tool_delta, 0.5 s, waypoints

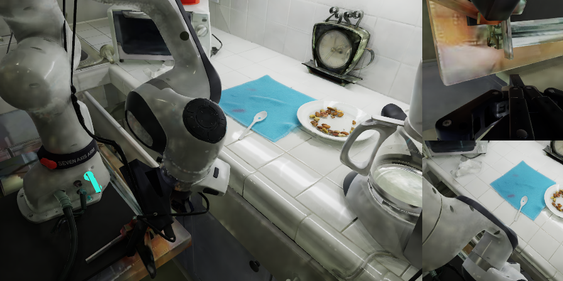R -95 551 495, -26 90 35, -55 -44 71, 0. Camera 691, 0 60 80, 100 -1 0

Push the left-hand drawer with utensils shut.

R481561538504490497501
